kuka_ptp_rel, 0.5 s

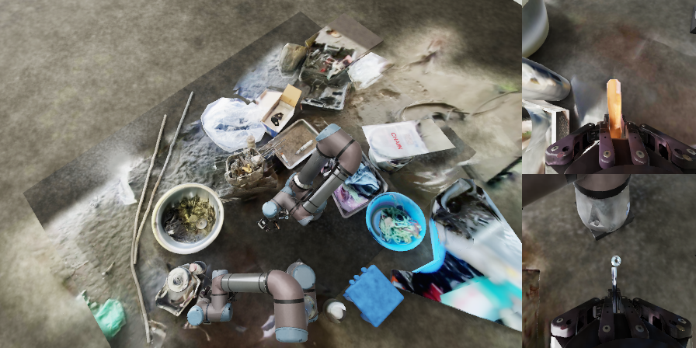R joints 3 -66 -150 -61 95 34, 209 -84 65, -13 -5 -99, -40 92 1, 10. L joints 141 -73 114 -123 -100 -56, 446 419 63, -6 -20 -98, -96 29 1, 27. Camera 227 220 1683, 8 -33 -94, -97 -23 0

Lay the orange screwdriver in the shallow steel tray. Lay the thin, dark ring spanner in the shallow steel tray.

R: PTP_REL {A1 -0.64, A2 0.20, A3 0.23, A4 -0.49, A5 0.38, A6 -1.09}
R: GRIP(0.4)
L: PTP_REL {A1 -0.21, A2 -0.29, A3 0.22, A4 0.03, A5 -0.02, A6 -0.21}
L: GRIP(17.9)
